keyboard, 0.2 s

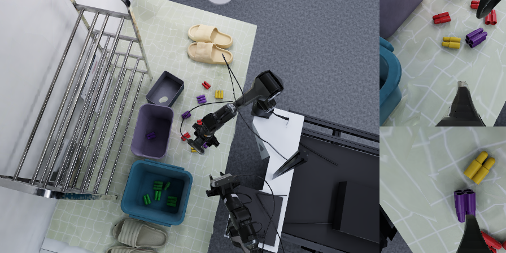R 64 1192 254, -10 99 -6, -76 -4 65, 42. L 114 1136 85, -31 65 69, 94 7 34, 43. Camera 1309, 0 97 26, 100 0 0

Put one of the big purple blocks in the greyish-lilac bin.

R> d8 f5 s1 i1 q2 l1 L> d1 r1 s3 i3 q2 l2
